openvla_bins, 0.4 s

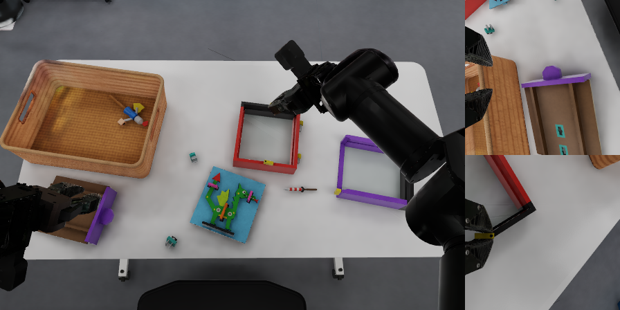R 115 -139 936, -40 3 92, 67 -68 31, 8. L -313 81 730, 16 -9 98, -93 -34 12, 31. Camera 872, 2 -39 -92

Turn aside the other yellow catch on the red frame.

129 127 127 128 128 128 70 128 128 128 128 128 128 83
